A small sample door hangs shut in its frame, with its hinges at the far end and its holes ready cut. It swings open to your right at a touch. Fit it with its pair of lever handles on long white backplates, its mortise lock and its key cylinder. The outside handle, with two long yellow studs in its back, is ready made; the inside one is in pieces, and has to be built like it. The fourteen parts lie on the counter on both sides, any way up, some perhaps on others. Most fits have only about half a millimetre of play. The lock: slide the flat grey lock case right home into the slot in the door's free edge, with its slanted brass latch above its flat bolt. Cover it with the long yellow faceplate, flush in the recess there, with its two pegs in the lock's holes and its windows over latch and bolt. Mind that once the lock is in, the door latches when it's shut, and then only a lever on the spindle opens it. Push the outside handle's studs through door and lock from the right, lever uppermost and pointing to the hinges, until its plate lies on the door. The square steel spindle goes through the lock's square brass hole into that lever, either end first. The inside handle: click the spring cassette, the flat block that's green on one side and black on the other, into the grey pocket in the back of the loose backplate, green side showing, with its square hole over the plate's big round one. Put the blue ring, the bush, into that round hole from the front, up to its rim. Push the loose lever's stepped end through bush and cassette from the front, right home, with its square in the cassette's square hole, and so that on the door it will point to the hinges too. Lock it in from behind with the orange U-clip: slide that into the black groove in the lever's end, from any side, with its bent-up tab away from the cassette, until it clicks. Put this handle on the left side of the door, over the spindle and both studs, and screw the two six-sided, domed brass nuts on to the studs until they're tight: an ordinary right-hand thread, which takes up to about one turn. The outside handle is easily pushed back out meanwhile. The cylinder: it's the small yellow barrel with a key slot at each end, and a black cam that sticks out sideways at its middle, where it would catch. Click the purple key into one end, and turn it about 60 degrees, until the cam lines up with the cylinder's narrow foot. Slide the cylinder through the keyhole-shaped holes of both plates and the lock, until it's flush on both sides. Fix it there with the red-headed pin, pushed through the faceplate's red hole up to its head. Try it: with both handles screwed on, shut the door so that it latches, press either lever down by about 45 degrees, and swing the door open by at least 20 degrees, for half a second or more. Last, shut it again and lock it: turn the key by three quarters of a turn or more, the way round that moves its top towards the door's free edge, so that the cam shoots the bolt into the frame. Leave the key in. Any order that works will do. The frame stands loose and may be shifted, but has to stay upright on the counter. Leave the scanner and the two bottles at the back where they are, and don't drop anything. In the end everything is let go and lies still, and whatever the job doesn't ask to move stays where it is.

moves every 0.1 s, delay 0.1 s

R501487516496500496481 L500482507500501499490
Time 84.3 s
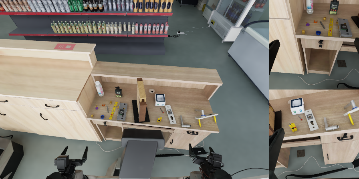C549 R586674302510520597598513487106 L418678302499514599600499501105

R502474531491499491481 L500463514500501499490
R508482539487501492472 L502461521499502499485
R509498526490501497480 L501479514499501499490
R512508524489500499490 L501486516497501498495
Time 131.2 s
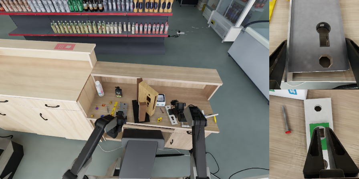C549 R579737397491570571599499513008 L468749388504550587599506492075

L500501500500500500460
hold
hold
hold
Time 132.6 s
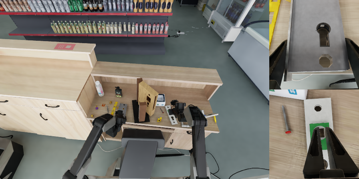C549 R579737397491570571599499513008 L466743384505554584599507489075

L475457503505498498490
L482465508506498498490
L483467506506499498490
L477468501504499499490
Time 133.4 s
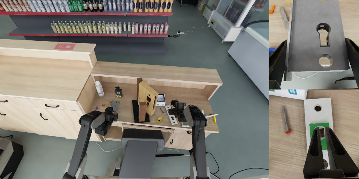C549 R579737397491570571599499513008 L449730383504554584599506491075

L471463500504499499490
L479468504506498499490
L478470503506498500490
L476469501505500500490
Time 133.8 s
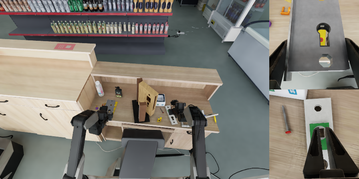C549 R579737397491570571599499513008 L440723381504554584599506491075

L471462501505499499490
L477468504506497500490
L478469503506498500490
L477468500505500500490
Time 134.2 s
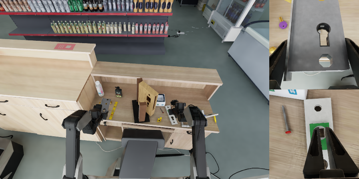C549 R579737397491570571599499513008 L432716380504555584599505491075

L471462500505500500490
L476468504506498501490
L478468504506498501490
L476467502506500501490
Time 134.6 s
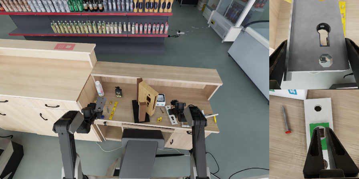C549 R579737397491570571599499513008 L423710378504556583599505491075

L471459503507499500490
L475464505507497501490
L480464501508502504490
L480462495508507507490
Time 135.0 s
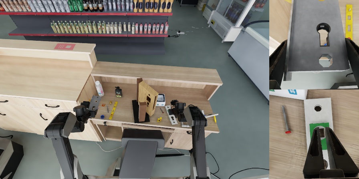C549 R579737397491570571599499513008 L414702377506554584599506489075

L482463496508505506490
L489467497510505509490
L503471496512510512490
L512472494512513512490
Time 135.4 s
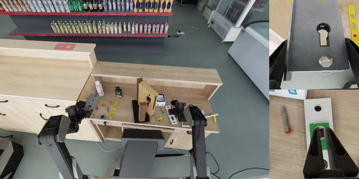C549 R579737397491570571599499513008 L411694373511548587595520477075

L514473494511513513490
L514474494512513513490
L514474494512513512490
L513475493511513512490
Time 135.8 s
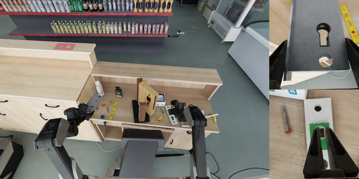C549 R579737397491570571599499513008 L416689369521543588584538461075

L513475493511512513490
R495495495496505504500 L513475493512512513490
R491489490492510507500 L514476492511513512490
R487482490491511507500 L514476492511513512490
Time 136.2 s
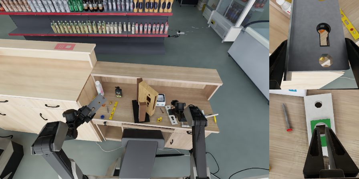C549 R578737394492574566600506505008 L421686365529539587570553453075

R485480491491510507500 L513476492511513513490
R485480491491510508506 L513475493511513513490
R486481490491510508506 L513474493512513512490
R487481490491510507506 L514474494512513512490
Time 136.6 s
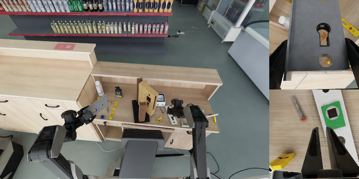C549 R572731388493584554597518485014 L426681360541537584547570446075

R486481490491510508500 L513474493511513512490
R485481490490510508500 L514475492511513512490
R486482490490510508500 L513474493512513512490
R486483490491510508504 L514475493512513513490
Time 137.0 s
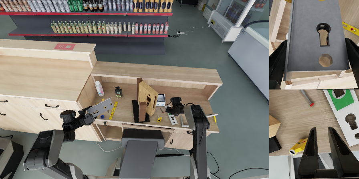C549 R567725383490591541590525465017 L431677356550537578524581446075

R486484490491510508500 L514475493511513513490
R486484489490510508505 L514475492511513512490
R486484490490510508500 L514474492512513512490
R486484490490510508500 L515476492512513512490
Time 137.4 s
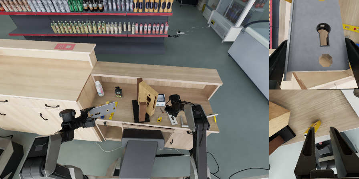C549 R563720377485595528580529447022 L436673352558539572500588452075

R486484490490510508500 L517477492511514511490
R487485489490510508500 L526486493511513511490
R487486489490510508500 L534493496511512511490
R492491494494506505500 L525494497508509506490
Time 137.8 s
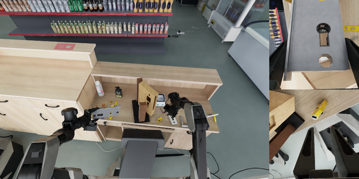C549 R558715373478596518568528433022 L444672349562542566480590462075

R493493496496505504506 L525498500506506502490
R492493494494506505506 L529503503507503501490
R491492493493506505500 L537508502506505501490
R494494497496504503500 L526503500504504500490
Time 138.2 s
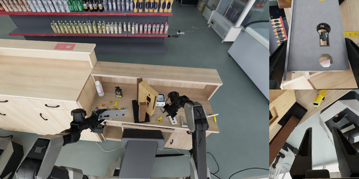C549 R556712370473595512560527425028 L454677349564542565474591467075

R494495496496504503500 L526502502505504499490
R492493493494506505500 L530502504507503500490
R491492492493507505500 L536508502506505500490
R494494496496504503500 L525502500504504499490
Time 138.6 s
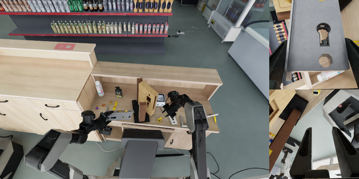C549 R553710367468594507552524418028 L464682349566541563471591470075

R494494496496504504505 L525501502505503499490
R493493494494506505505 L530502505507502499490
R492492493493507505500 L537507503506504499490
R495494496496504503500 L525502501504503499490
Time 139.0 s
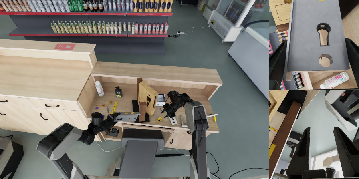C549 R551707365462593502544520412032 L474688349567541562468591474075

R494494495496504503500 L525500503505503499490
R492492493494507505500 L530499506508503499490
R491490493494507505500 L538503506508504499490
R495493496497504503500 L526497504506503498490
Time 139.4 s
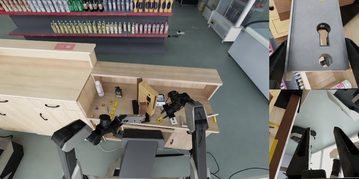C549 R548705362457590498535515407032 L485695349568542560465591477075

R494494495496504504500 L526496504506503498490
R493493492493506505500 L531497506508502498490
R493492491492507505500 L538502505507504498490
R495495495496504503500 L526498503505503498490
